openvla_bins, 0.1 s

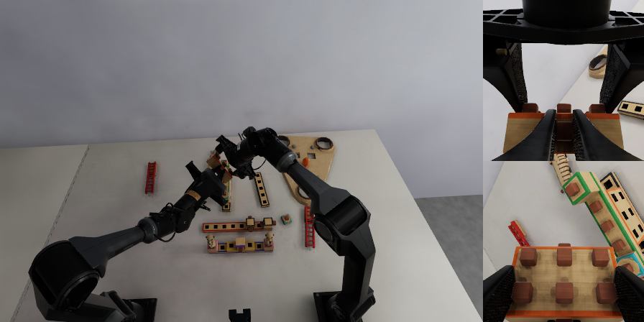R -47 5 823, -46 22 86, 64 75 15, 77. L -69 30 791, 47 -54 69, 64 75 16, 13. Camera 887, -3 -62 -79

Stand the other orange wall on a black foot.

128 128 128 128 128 128 91 128 128 128 128 128 128 0
